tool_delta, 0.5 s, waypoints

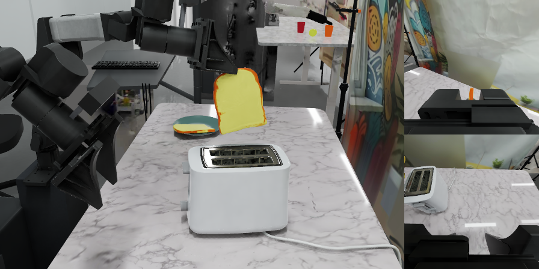R -166 350 576, 71 70 -7, -11 1 -99, 74. L 61 209 824, 97 18 18, 21 -16 -96, 9. Camera 561, 0 40 92, 100 0 0

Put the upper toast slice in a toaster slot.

R500500500 L476534503497495515491
